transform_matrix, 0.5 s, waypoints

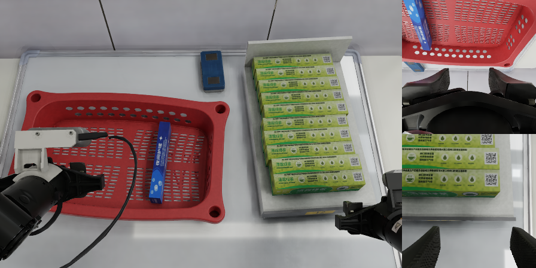R 191 -307 156, 54 2 -84, 2 -100 -1, 65. L 247 222 242, 59 -1 -81, 1 100 -1, 54. Camera 7 0 868, 43 -1 -90, -3 -100 0
right matrix: 0.844 0.021 0.536 0.191 0.012 -1.000 0.021 -0.307 0.536 -0.012 -0.844 0.156; gripper: 0.065
left matrix: -0.807 0.010 0.591 0.247 0.003 1.000 -0.012 0.222 -0.591 -0.008 -0.807 0.242; gripper: 0.054

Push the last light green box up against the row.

right matrix: 0.829 0.030 0.558 0.185 0.024 -1.000 0.018 -0.311 0.558 -0.001 -0.830 0.163
left matrix: -0.806 0.010 0.592 0.247 0.003 1.000 -0.013 0.222 -0.592 -0.008 -0.806 0.242
